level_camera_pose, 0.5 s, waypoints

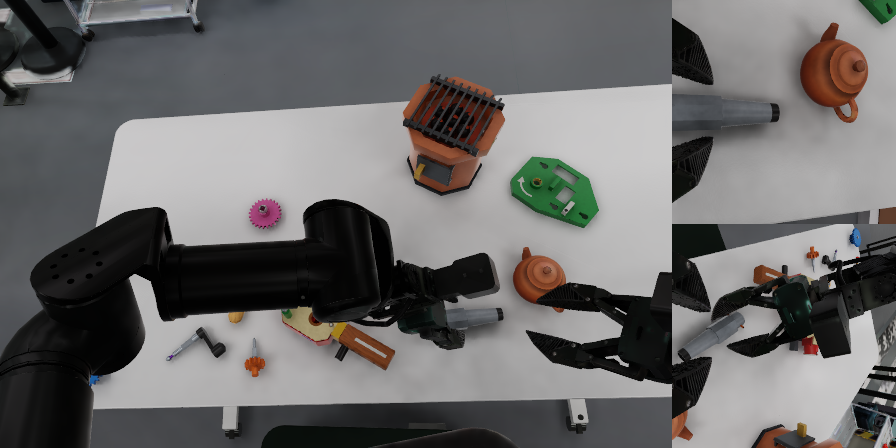R 213 693 171, -69 63 35, 45 -1 89, 43. L 125 828 209, 49 87 6, 10 1 -99, 51. Camera 854, -8 90 42, 100 9 0
R553673293431563535545499589043 L531707302549587506510501401051

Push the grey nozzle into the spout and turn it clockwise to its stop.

R553673293431563535545499589044 L531707302549587506510501401000
